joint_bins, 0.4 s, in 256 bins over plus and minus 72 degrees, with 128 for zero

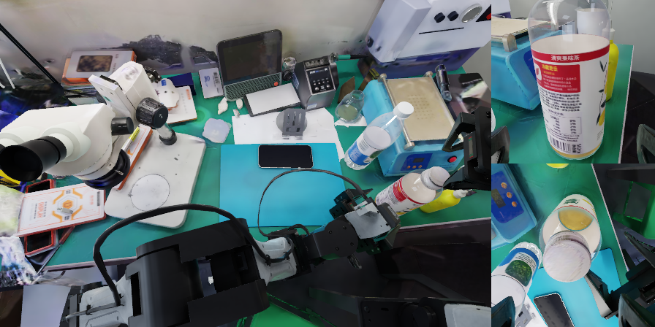R joints -1 87 92 -92 -1 104, 256 -311 226, 4 2 -100, -96 26 -3, 70. L joints -73 136 69 60 -12 -1, 213 -252 84, 49 -87 -11, -87 -49 0, 86. Camera 78 31 596, 42 2 -91, 4 -100 -1

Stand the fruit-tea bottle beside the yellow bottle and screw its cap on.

128 128 128 128 128 128 184 128 128 128 128 128 127 222
